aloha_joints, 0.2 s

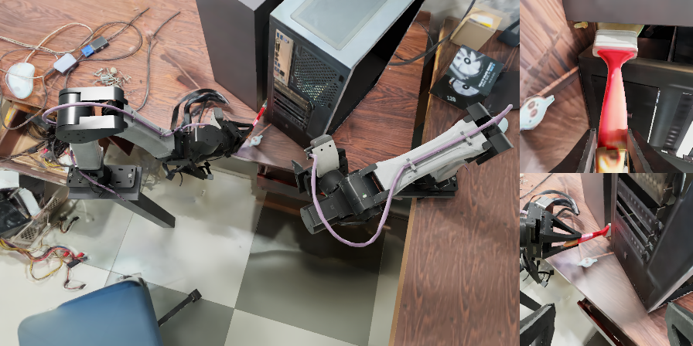R joints 115 100 82 -68 59 86, -5 -117 222, 77 39 -51, 46 -89 0, 74. L joints -83 110 39 45 -27 -105, 134 39 78, 55 -73 -39, 27 -29 92, 20. Camera -287 -6 979, 30 1 -95, 1 -100 -1
[-1.443, 1.916, 0.685, 0.781, -0.473, -1.827, 0.22, 2.004, 1.739, 1.429, -1.194, 1.037, 1.494, 0.83]

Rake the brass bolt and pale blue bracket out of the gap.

[-1.463, 1.914, 0.712, 0.739, -0.485, -1.874, 0.00, 2.004, 1.739, 1.429, -1.194, 1.037, 1.494, 0.84]
